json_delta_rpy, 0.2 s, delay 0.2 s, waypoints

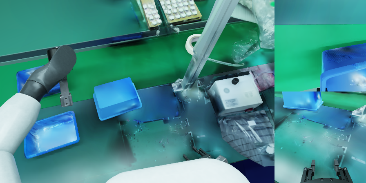R 179 -207 20, 83 37 -41, 41 -91 0, 44. L 647 251 81, 46 23 -85, -10 97 22, 9. Camera 107 28 833, 43 -10 -90, -22 -97 0

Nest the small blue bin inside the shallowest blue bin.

{"right": {"position": {"x": 0.3, "y": 0.3, "z": 0.1}, "rotation": {"roll": 0.0, "pitch": 0.0, "yaw": 0.1}, "grip": 0.63}, "left": {"position": {"x": 4.9, "y": -1.7, "z": 18.2}, "rotation": {"roll": -0.4, "pitch": -0.8, "yaw": -0.4}, "grip": 0.00}}
